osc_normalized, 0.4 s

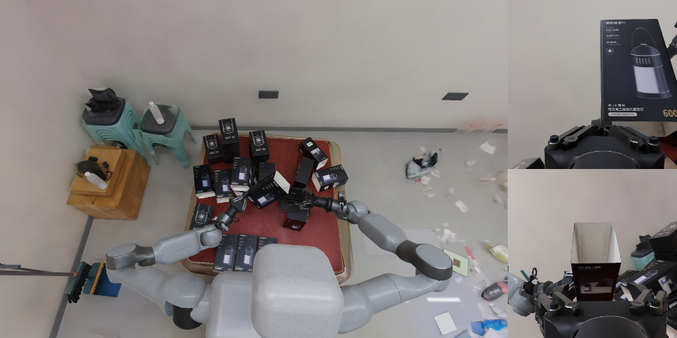R 460 -120 300, 21 97 -8, 86 -23 -45, 89. L 494 62 261, 82 -57 5, -46 -71 -53, 1. Camera 10 46 1368, 48 0 -88, 5 -100 2

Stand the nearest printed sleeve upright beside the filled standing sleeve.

[0.036, 0.254, -0.020, 0.000, 0.000, 0.000, -1.00, 0.000, -0.003, 0.001, 0.000, 0.000, 0.000, 1.00]
